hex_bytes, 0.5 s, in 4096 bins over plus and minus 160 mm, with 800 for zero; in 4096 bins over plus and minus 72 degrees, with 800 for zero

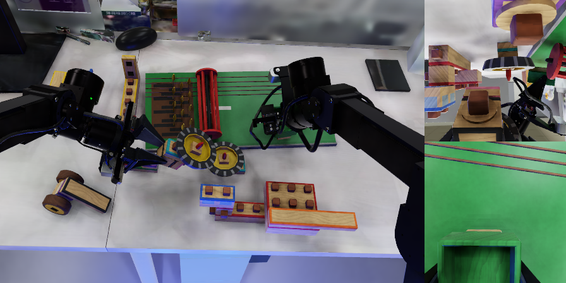R 191 637 511, -8 83 55, 98 -3 20, 52. L -64 597 388, 87 50 -1, 4 -4 100, 31. Camera 700, 4 82 57, 100 -5 0

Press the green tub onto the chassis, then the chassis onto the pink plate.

60F53F4D098973E4C5DFD800800800800800800FFF
